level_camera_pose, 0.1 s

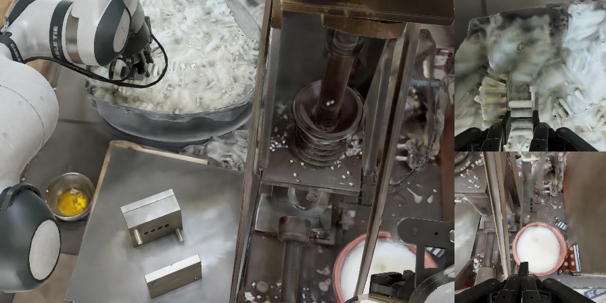R 236 813 253, 5 88 48, 99 1 -13, 1. L -163 1049 766, 13 98 14, 18 -17 97, 30. Camera 1213, 0 88 48, 100 0 0
R559703313505588548599501487001 L459762442513598514518483597030

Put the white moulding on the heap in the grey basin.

R559703313505588548599501487000 L460762444511598517518481596000
